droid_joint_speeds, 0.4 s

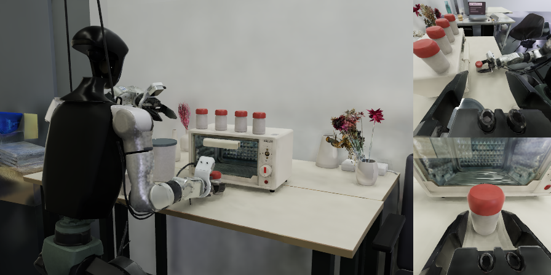R joints -10 -12 -1 -4 15 12 1, 340 -163 21, 97 7 -24, 8 -100 -1, 54. L joints -85 45 -34 26 -39 30 -79, 326 12 231, -8 -91 -41, -100 8 1, 62. Camera -730 -816 412, 83 53 -18, 54 -84 0

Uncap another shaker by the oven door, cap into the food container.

[0.00, 0.00, -0.01, 0.00, 0.00, 0.01, 0.01, 0.63, 0.00, 0.00, 0.00, 0.00, 0.00, 0.00, 0.00, 0.23]
